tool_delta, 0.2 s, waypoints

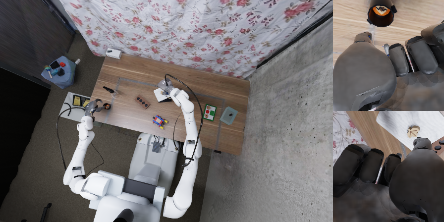R -32 1047 378, -2 100 4, 38 5 -92, 38, tips -29 -146 235, -26 -192 234, 0 -139 141, 17 -145 132, 34 -150 121. L -550 1191 298, 28 94 19, -64 3 77, 36, tips -43 146 235, -42 192 234, -8 139 139, 10 147 132, 30 150 125. Camera 1305, 0 98 20, 100 0 0

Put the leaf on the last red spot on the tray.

R496499506500500499502t500500500i500500500 L499501499500500500503t500501500i500499500m500500500
